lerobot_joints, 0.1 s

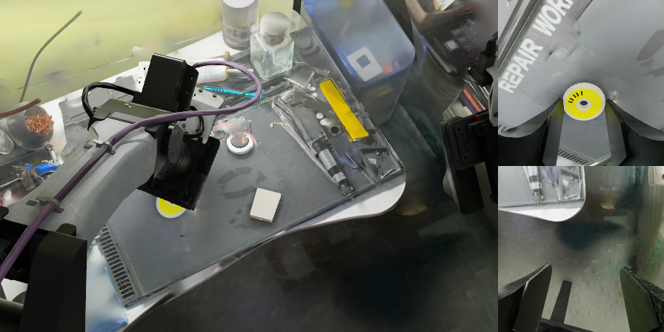R joints -7 71 63 -50 -12 -18, 285 -259 174, 55 15 -83, 26 -97 0, 75. L joints -22 114 77 -39 2 8, 358 109 15, 21 -13 -97, -49 -87 0, 45. Camera 53 35 806, 39 -4 -92, -11 -99 0
{"right_j1.pos": -6.7, "right_j2.pos": 70.6, "right_j3.pos": 63.0, "right_j4.pos": -50.1, "right_j5.pos": -12.2, "right_j6.pos": -18.3, "right_grip.pos": 86, "left_j1.pos": -21.5, "left_j2.pos": 114.2, "left_j3.pos": 76.8, "left_j4.pos": -38.6, "left_j5.pos": 2.2, "left_j6.pos": 8.0, "left_grip.pos": 52}

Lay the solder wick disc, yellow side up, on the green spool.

{"right_j1.pos": -6.7, "right_j2.pos": 70.6, "right_j3.pos": 63.0, "right_j4.pos": -50.1, "right_j5.pos": -12.2, "right_j6.pos": -18.3, "right_grip.pos": 87, "left_j1.pos": -21.5, "left_j2.pos": 114.3, "left_j3.pos": 76.9, "left_j4.pos": -39.2, "left_j5.pos": 2.2, "left_j6.pos": 8.6, "left_grip.pos": 42}
